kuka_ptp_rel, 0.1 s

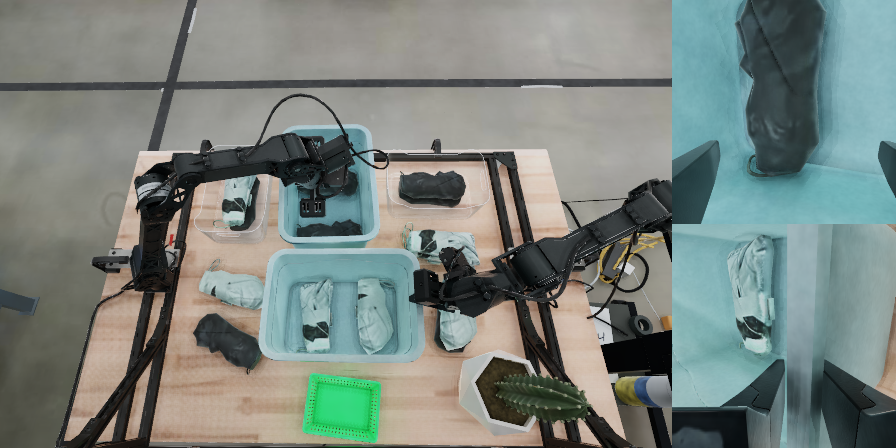R joints 25 70 51 -32 17 109, -88 -149 174, 3 68 -73, -2 -73 -68, 16. L joints 23 118 101 -58 -19 25, 224 65 127, 40 -11 -91, -92 -1 -40, 80. Camera -260 7 934, 41 1 -91, 0 -100 -1

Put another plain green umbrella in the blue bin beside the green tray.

R: GRIP(0.0)
L: PTP_REL {A1 -0.25, A2 -0.82, A3 -0.15, A4 -0.56, A5 0.30, A6 -0.12}
L: GRIP(80.1)
